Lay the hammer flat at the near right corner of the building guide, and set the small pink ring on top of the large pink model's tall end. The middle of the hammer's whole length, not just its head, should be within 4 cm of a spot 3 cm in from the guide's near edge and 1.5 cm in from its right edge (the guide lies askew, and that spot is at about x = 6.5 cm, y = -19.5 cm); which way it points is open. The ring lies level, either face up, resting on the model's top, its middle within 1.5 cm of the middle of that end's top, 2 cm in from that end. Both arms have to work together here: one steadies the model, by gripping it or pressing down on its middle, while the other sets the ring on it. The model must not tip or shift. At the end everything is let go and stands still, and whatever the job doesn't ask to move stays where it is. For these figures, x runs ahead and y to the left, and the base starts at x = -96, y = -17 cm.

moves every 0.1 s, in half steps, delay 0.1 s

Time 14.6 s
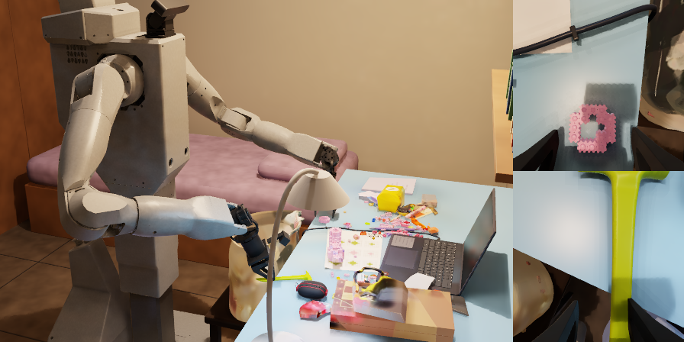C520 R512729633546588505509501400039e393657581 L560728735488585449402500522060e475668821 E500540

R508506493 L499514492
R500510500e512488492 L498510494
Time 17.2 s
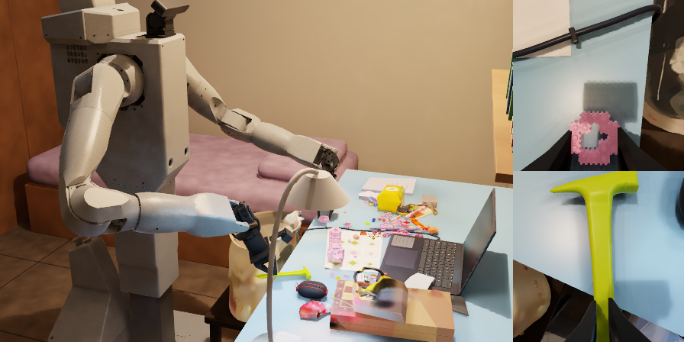C520 R513723632546589505510500401009e395653578 L559728735488585449402499522035e475668821 E500540

R524446503499492498500e525466481 L509472520
R521468508501482497500e529460478 L507466523
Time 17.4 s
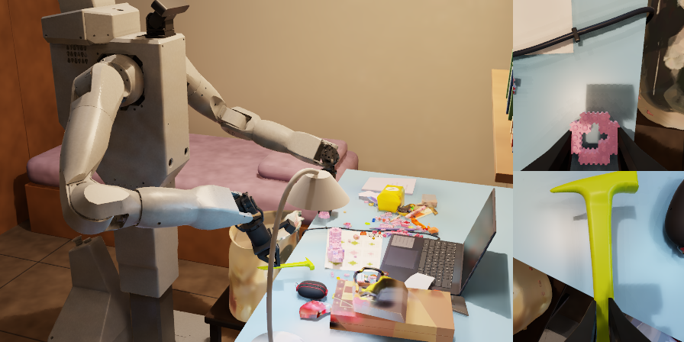C520 R515717633546588507514500401009e397650577 L561724737489585449402500522035e476667823 E500540

R523476505499468498500 L507454527
R535472499497464497500 L506442525
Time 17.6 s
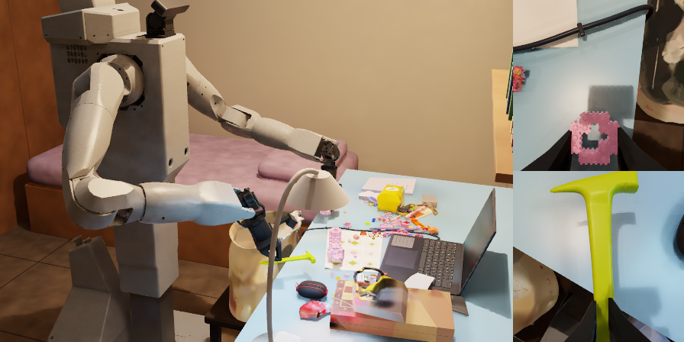C520 R516716636545588514526502404009e400647575 L560721739487585449403499522035e476665825 E500540

R539476498497464497500 L513438527
R540480502499464498500e548456487 L509444501
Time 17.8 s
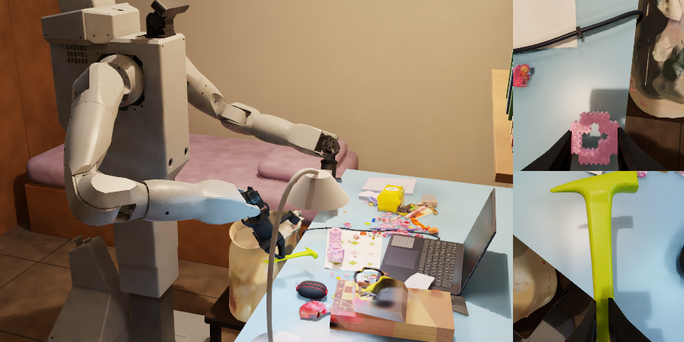C520 R519714636543588519539501408009e403644574 L561715742488585449402499522035e476663827 E500540

R537486505499464498500e553454487 L505448475
R542486506499458498500e558454492 L501460451
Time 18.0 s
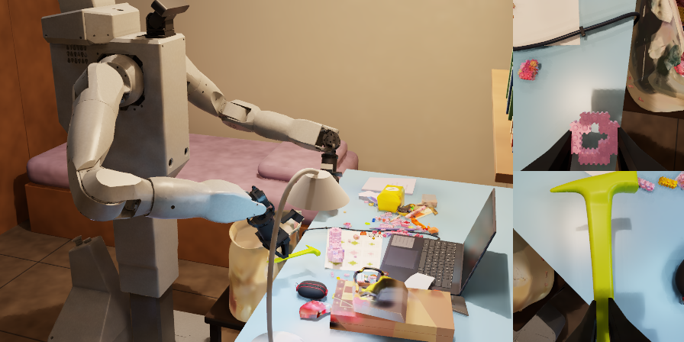C520 R520715636539589524548502413009e406640573 L562711741488586450402499521035e477662827 E500540

R549480503499456496500e562458497 L499474437
R553480508498454494500e566462502 L494486430
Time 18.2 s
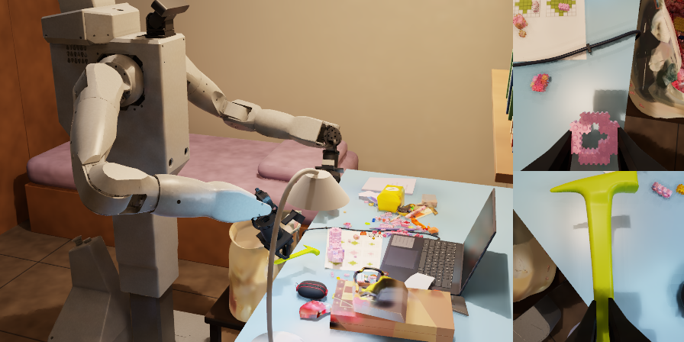C520 R522715637535589529561502420009e411637572 L562707736489585449402499520035e479662825 E500540

R554480510498456494500 L494492428
R550484511499460496500 L497490432
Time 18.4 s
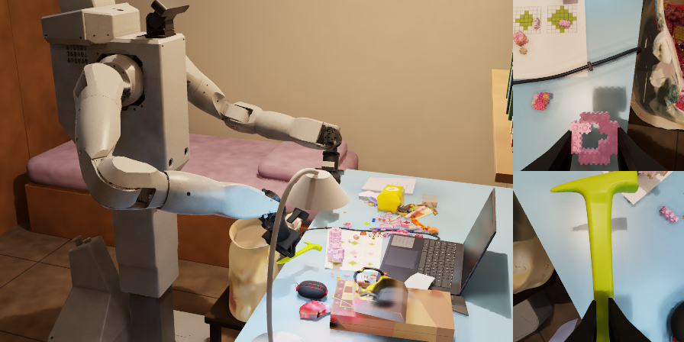C520 R526714638531589534573501432009e417634573 L561707729488585449402499521035e480664821 E500540

R544488513499462496500 L499488433
R540492514499462498500 L498490434
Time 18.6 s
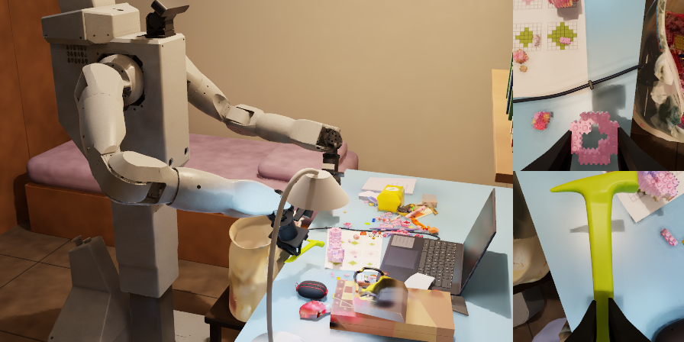C520 R530713639527588538582500442009e422631574 L560707723488585449402499521035e482665818 E500540

R538494515499462498500 L497490432497502499500
R542494514499462498500e548508526 L499492433
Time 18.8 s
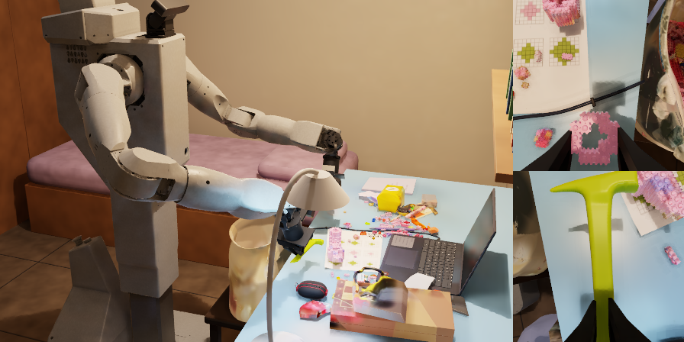C520 R533714640521589541589501454009e428630576 L559706717488585449402499522035e483666814 E500540

R540494514501462497500e548516531 L499490433
R535502518501464497500 L500494435
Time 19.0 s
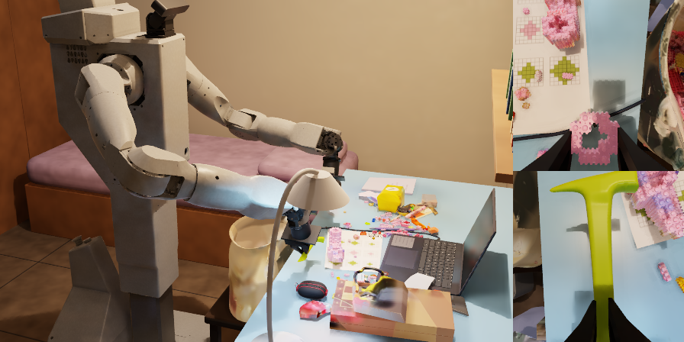C520 R539711641517588544594498467009e433631578 L559706710488585449403499522035e485667810 E500540

R523514518499462503500 L499496433
R528508516500464500500 L501500439
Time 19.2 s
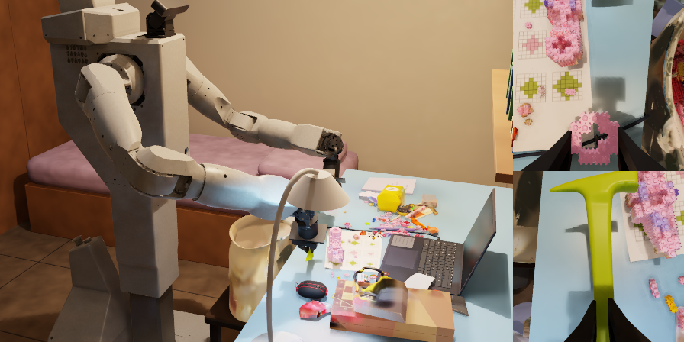C520 R538715642508588546598501480009e438631581 L559706704488585449403499522035e486668805 E500540

R534498514501468497500e541518535 L502500447
R528494510499476498500e529522531 L502500460
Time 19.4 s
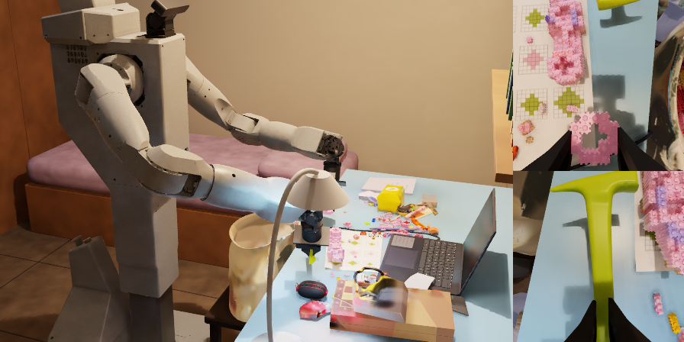C520 R542714643504589546600500493009e442632585 L558706698487585449403499523035e487669802 E500540

R520506510500480500500 L503502470
R504522511499478503500 L503504476
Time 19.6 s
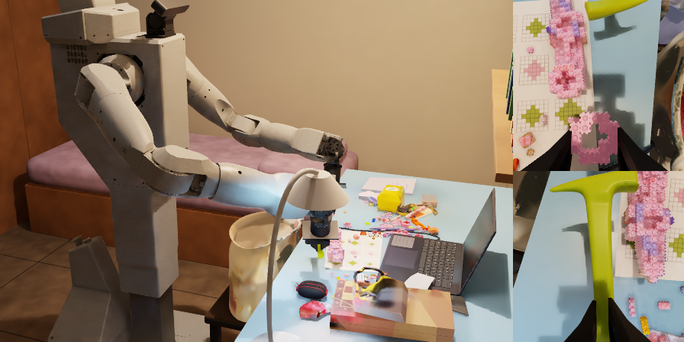C520 R545713644501588547600499499009e445634587 L558706695487585448403499523035e488670799 E500540

R509516510500482500500 L504506480
R511504509500484500500 L503504482
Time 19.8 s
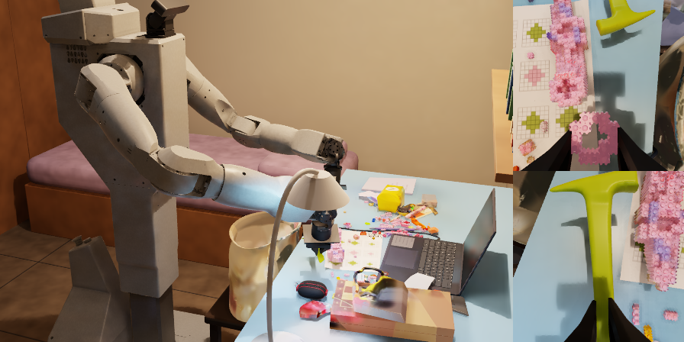C520 R545716645497588547600500506009e447634589 L558707693487585448403499523035e488670797 E500540

R508502504500490500500 L503500489
R511500503500494500500e509514514 L503500491
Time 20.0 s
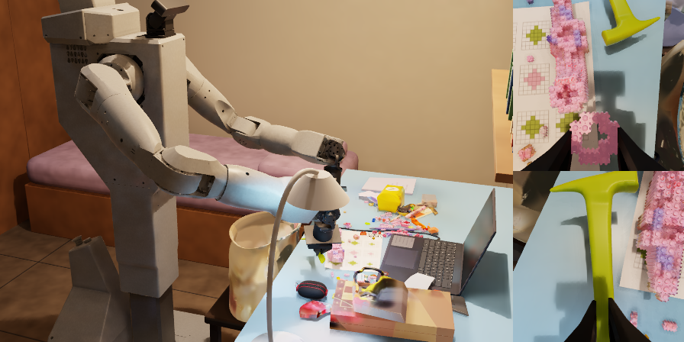C520 R546716646496588547599499510009e449635591 L558707692487585448403499523035e488670796 E500540

R510504505500494500500e510518518 L505502490
R512510505500494500500 L505504488
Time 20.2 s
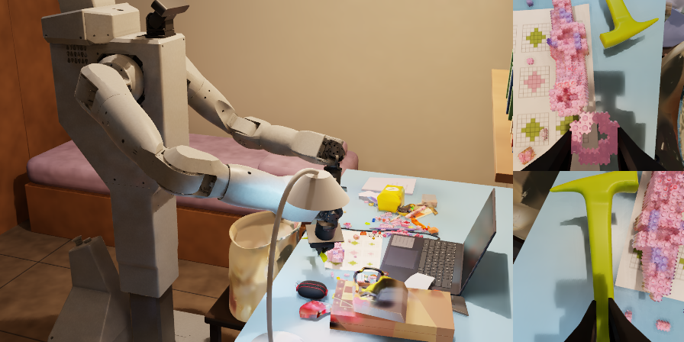C520 R548714645496588547599499511009e450636592 L558707691488585448403499522035e488670796 E500540

R503514510501492502500 L503504489
R501508508 L503502495
